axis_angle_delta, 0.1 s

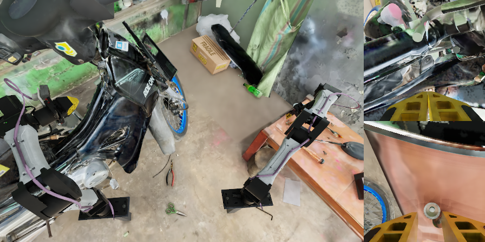R 358 -619 24, 11 29 -95, -89 -40 -22, 22. L 326 343 337, 68 -71 -19, -14 -39 91, 0. Camera -139 -36 908, 52 -2 -85, -7 -100 -2

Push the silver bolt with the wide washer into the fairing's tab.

right position: 0.0 -0.3 0.0; rotation: -0.76 -0.47 -0.45 1.0; gripper: 2.2
left position: 0.0 0.0 0.0
